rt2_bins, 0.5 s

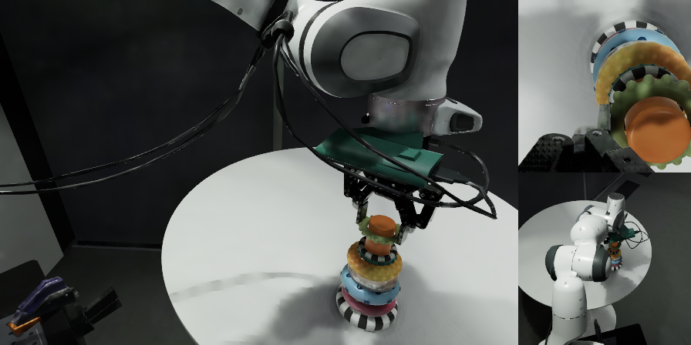R 596 -330 179, 0 0 -100, -2 100 0, 62. Camera 193 -489 500, 60 64 -48, 72 -69 -3

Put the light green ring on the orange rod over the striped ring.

0 128 128 116 128 128 128 132
